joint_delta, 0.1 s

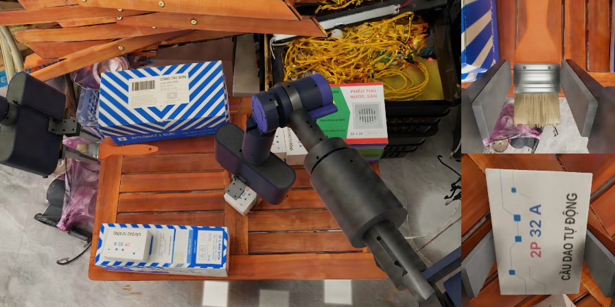R joints 153 -97 -124 -12 38 74 -118, 531 -46 24, -8 12 -99, 59 81 5, 55. L joints 54 79 -72 -68 -44 84 56, 564 248 132, 4 -46 -89, -100 -10 0, 36. Camera 270 -94 884, 37 9 -93, 8 -99 -7

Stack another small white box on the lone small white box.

R493509498461498524514459 L500500500500500500500464
